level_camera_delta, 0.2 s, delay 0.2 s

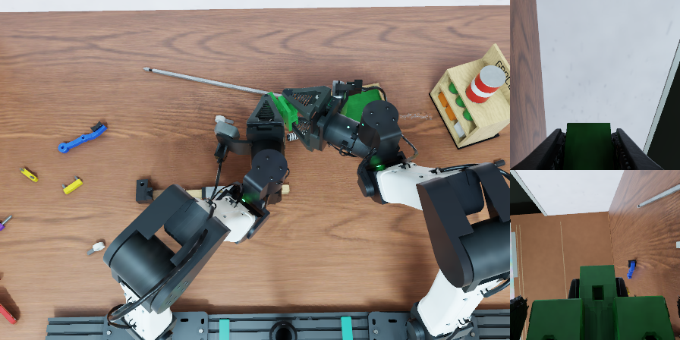R 41 738 385, -85 11 52, 8 99 -8, 93. L -3 740 392, 2 6 100, -7 -100 6, 26. Camera 905, -3 94 33, 100 4 0

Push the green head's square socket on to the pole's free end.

R499499500501500500461 L500500500500500500474
